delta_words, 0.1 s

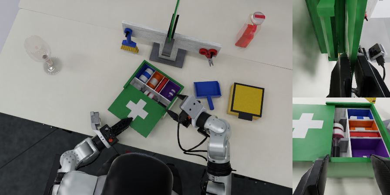R 86 863 208, -73 42 54, 59 -1 80, 50. L -53 878 157, 80 0 60, -1 -100 1, 5. Camera 940, 0 97 26, 100 0 0

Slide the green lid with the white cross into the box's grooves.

R right 1 down 3 near 1 tipnear 1 open 1 L right 3 away 6 cw 1 close 5
